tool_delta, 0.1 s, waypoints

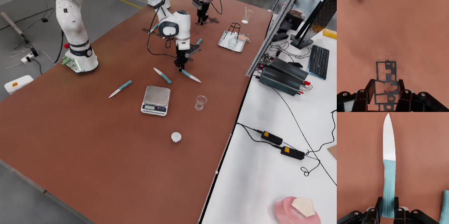R 153 806 955, 12 98 -14, -66 -3 -75, 23. L 346 796 1569, -3 100 -2, -43 1 90, 44. Camera 848, 6 81 59, 100 -8 0

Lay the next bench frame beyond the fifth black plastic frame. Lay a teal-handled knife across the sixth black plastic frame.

R472510485511500462478 L554459493503496508460
